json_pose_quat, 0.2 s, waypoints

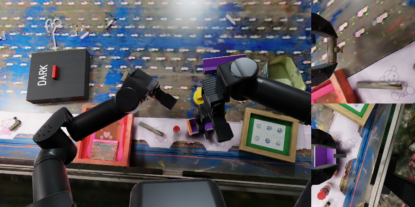R 317 -132 129, -25 -7 -97, -26 97 0, 38. L 465 142 73, 11 18 -98, -85 53 0, 59. Camera 153 -3 1015, 28 9 -95, 4 -100 -8
{"right": {"position": [0.317, -0.132, 0.129], "rotation": [0.128, 0.130, -0.983, 0.016], "gripper": 0.038}, "left": {"position": [0.465, 0.142, 0.073], "rotation": [0.090, -0.482, 0.870, 0.052], "gripper": 0.059}}

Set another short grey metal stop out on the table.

{"right": {"rotation": [0.130, 0.131, -0.983, 0.011], "gripper": 0.040}, "left": {"position": [0.477, 0.093, 0.063], "rotation": [0.094, -0.434, 0.895, 0.047], "gripper": 0.018}}
